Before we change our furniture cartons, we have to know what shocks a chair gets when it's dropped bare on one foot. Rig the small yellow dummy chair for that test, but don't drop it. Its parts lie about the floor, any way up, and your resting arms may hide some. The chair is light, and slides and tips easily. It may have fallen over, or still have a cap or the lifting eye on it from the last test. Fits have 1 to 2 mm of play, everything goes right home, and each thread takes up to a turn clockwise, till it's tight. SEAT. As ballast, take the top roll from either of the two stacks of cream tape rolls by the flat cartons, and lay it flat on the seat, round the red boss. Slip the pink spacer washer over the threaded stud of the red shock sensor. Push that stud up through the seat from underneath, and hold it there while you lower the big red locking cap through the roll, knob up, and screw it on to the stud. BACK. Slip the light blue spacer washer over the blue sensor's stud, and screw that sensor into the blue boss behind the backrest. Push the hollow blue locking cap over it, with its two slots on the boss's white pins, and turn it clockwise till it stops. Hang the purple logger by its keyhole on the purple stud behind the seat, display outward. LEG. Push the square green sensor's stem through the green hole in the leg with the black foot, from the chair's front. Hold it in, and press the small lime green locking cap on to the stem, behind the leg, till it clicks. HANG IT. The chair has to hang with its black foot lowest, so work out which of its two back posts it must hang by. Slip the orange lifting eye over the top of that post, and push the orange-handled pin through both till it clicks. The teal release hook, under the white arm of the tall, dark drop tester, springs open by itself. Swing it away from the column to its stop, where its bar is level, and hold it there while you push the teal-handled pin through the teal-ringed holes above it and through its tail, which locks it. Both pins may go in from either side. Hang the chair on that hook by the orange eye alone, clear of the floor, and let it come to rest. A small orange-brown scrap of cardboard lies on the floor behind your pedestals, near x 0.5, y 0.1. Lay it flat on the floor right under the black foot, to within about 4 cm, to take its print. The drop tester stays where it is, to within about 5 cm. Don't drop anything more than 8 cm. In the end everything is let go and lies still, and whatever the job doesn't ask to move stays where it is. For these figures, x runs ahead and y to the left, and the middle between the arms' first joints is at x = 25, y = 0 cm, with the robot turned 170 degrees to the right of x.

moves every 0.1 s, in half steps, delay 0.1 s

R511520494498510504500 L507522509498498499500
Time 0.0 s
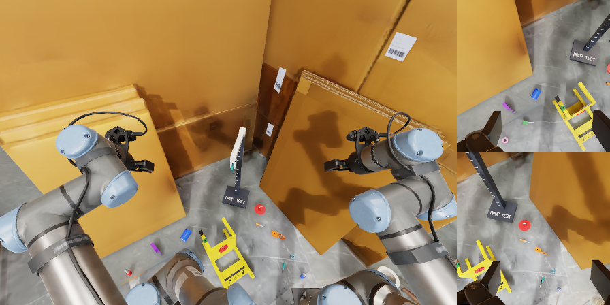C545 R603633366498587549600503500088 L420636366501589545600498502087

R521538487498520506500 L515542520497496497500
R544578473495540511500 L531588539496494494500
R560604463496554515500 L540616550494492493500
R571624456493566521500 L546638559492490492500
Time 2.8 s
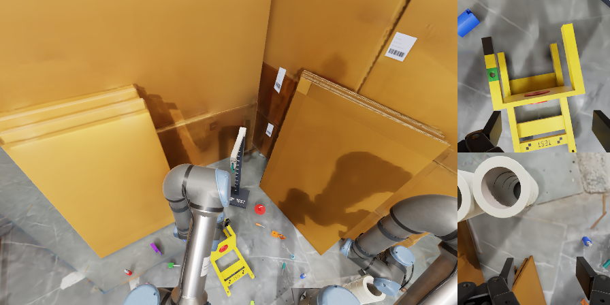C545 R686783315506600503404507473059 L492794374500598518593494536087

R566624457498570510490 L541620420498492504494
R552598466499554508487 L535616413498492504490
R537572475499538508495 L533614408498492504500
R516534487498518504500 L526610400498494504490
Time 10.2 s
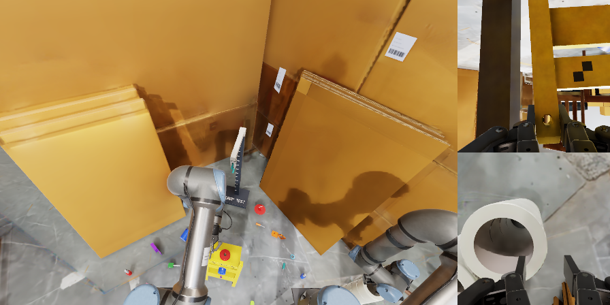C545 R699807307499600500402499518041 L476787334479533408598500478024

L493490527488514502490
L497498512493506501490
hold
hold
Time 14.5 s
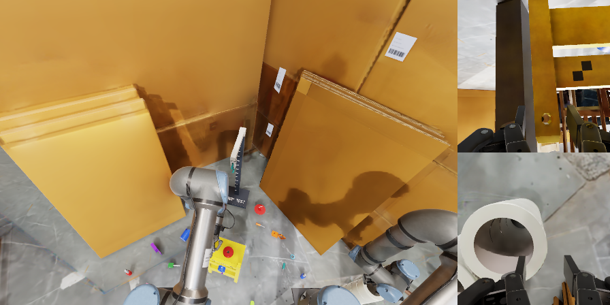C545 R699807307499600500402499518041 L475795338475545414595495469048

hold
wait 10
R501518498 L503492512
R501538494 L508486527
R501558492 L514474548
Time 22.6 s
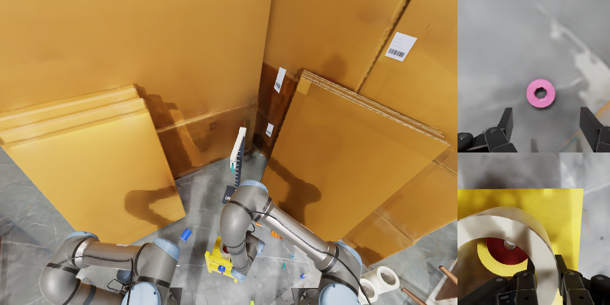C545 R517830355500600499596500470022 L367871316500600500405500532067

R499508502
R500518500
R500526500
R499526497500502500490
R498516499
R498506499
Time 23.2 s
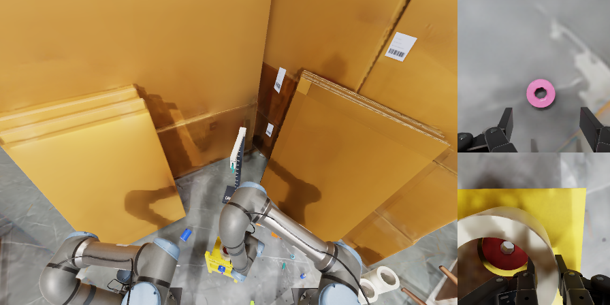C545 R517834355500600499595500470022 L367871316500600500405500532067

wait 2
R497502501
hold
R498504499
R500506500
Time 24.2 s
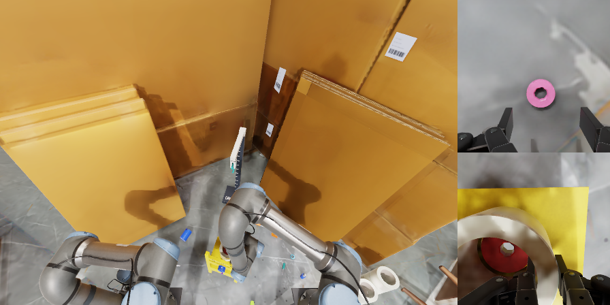C545 R517836355500600499595500470022 L367871316500600500405500532067

R499506502
R502506501
hold
hold
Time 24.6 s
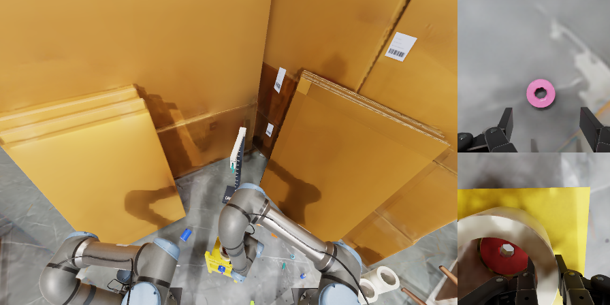C545 R517837355500600499595500470022 L367871316500600500405500532067

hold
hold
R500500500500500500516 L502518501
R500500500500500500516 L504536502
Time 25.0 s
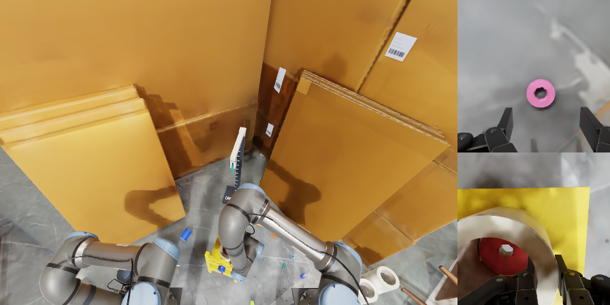C545 R517837355500600499595500470022 L367871316500600500405500532067

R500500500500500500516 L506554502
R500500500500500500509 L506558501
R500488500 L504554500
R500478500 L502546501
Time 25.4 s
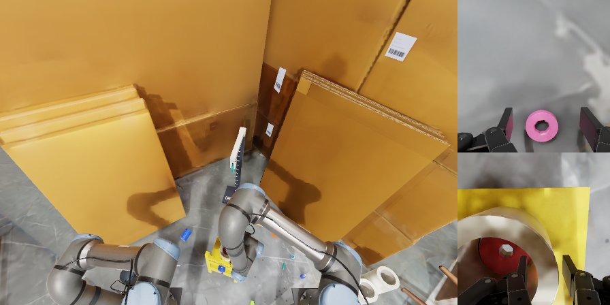C545 R517837355500600499595500470038 L367880317500600500405500532067

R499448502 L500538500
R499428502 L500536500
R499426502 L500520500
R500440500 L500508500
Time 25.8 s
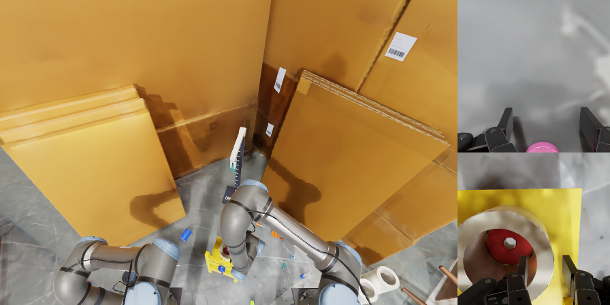C545 R517827355500600499595500470038 L367888317500600500405500532067

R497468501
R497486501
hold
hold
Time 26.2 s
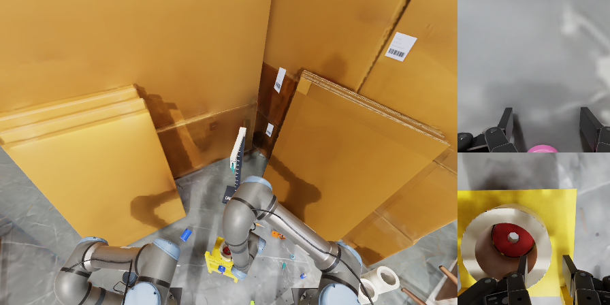C545 R517822355500600499595500470038 L367888317500600500405500532067

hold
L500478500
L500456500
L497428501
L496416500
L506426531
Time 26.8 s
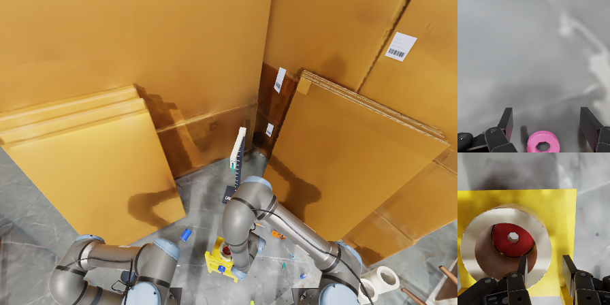C545 R517822355500600499595500470038 L368879316500600500405500532067

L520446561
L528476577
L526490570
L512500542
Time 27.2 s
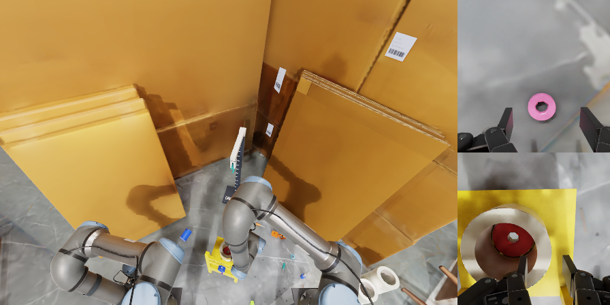C545 R517822355500600499595500470038 L372871328500600500405500532067

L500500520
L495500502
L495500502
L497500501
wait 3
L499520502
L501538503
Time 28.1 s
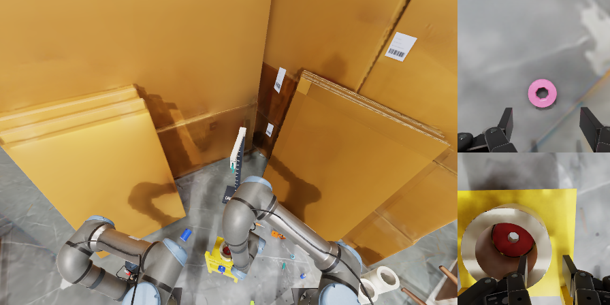C545 R517822355500600499595500470038 L372871330500600500405500532067

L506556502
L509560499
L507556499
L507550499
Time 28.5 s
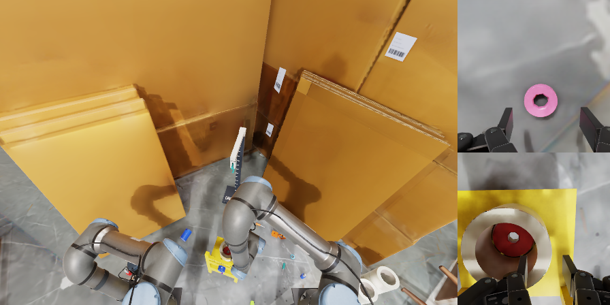C545 R517822355500600499595500470038 L372880331499600500405499532067

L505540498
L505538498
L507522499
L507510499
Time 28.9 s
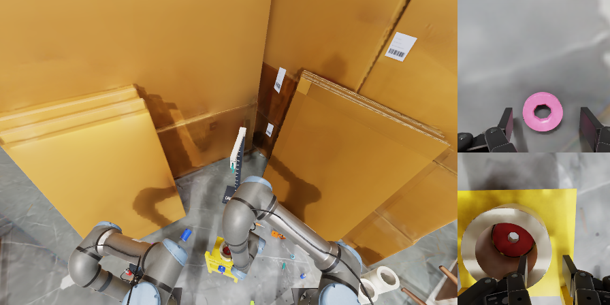C545 R517822355500600499595500470038 L372887331499600500405499532067

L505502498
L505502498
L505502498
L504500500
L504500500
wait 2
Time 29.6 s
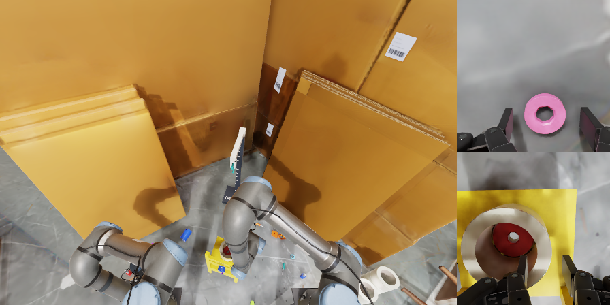C545 R517822355500600499595500470038 L373888331500600500405500532067

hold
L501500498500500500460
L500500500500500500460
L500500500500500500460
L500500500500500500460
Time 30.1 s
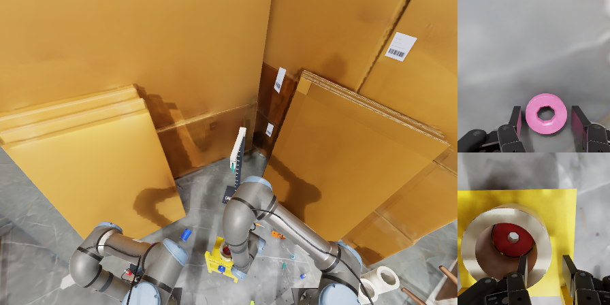C545 R517822355500600499595500470038 L373888331500600500405500532046

L500500500500500500460
L500500500500500500460
L500500500500500500460
hold
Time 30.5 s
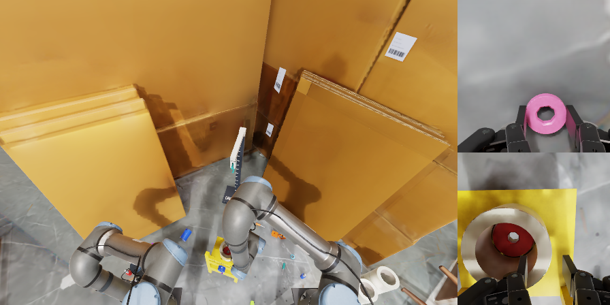C545 R517822355500600499595500470038 L373888331500600500405500532041

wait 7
L500480500
L500462500
L486432503500496500490
L472420505502494501490
L432418510502482501490
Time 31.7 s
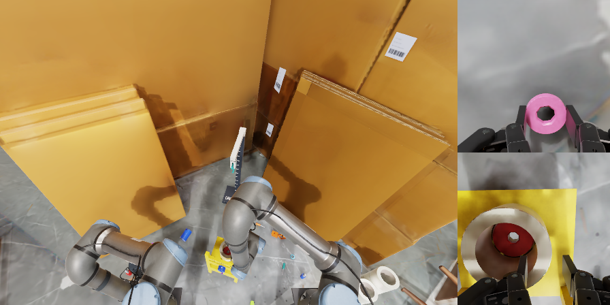C545 R517822355500600499595500470038 L373880330500600500405500531041

L403428513500472500490
L377434517499464502490
L376434516499464502490
L373436517499464502490
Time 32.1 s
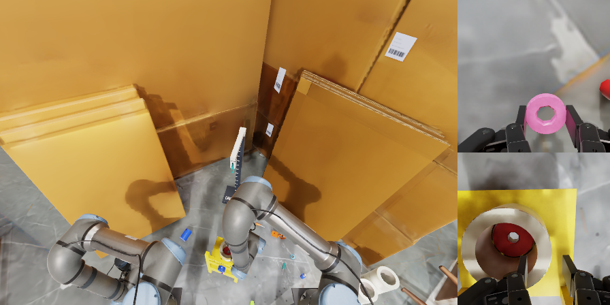C545 R517822355500600499595500470038 L354866333500600500401500511041

L370436518500464500490
L399450513499472502490
L426464510501480503490
L463484504501490503490
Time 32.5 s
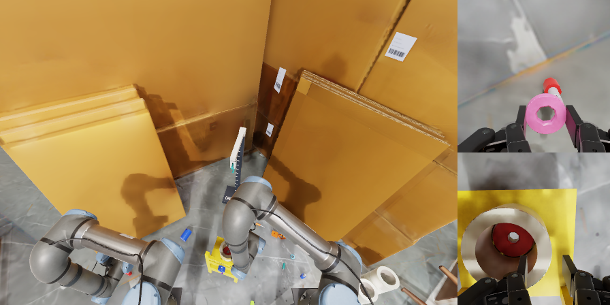C545 R517822355500600499595500470038 L337857335501600500400501494041

L479490504
L493496501
L493496501
L493498501
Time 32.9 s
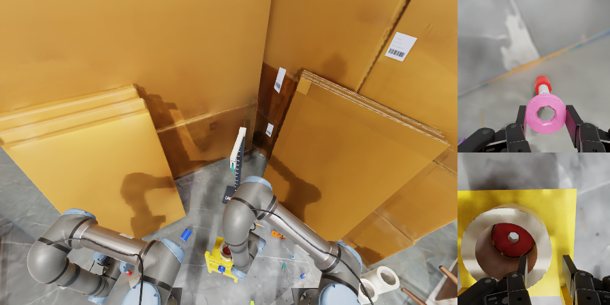C545 R517822355500600499595500470038 L334856336500600500400500490041

L493498501
L495498502
L496498500
hold
hold
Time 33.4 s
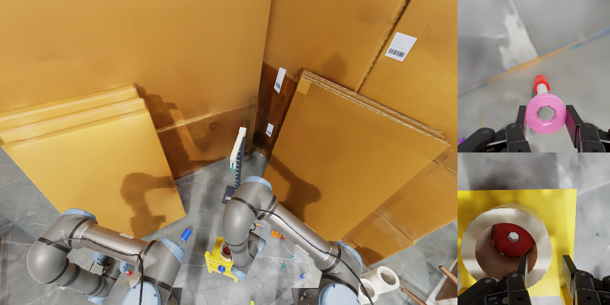C545 R517822355500600499595500470038 L334856336500600500400500490041

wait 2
L500512500
L501526503
L504540502
L506544502
